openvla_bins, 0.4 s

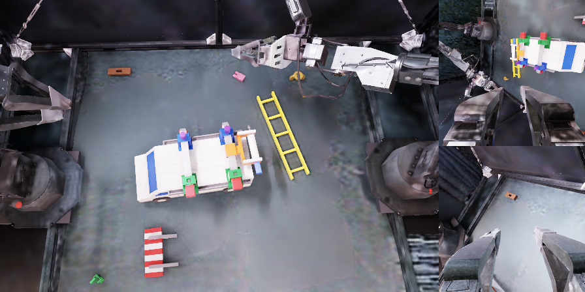R 49 -214 712, -84 -28 46, 54 -33 78, 36. L -214 -49 422, 72 21 66, -68 38 62, 22. Camera 822, 1 -34 -94

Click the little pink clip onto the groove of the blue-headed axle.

128 102 158 144 182 118 137 128 128 128 128 128 128 81
